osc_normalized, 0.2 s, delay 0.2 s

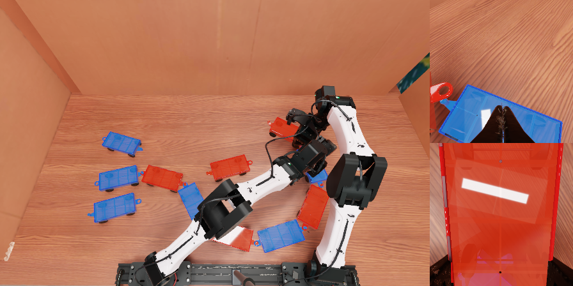R 482 -259 99, 13 23 -97, 85 -52 -1, 71. L 385 -310 115, 48 -69 -55, -82 -58 1, 0. Camera 17 54 890, 48 2 -88, 1 -100 -2

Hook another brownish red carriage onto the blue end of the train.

[0.011, 0.001, -0.057, -0.019, 0.006, -0.005, -0.21, -0.007, -0.012, -0.062, 0.008, -0.003, -0.026, 1.00]
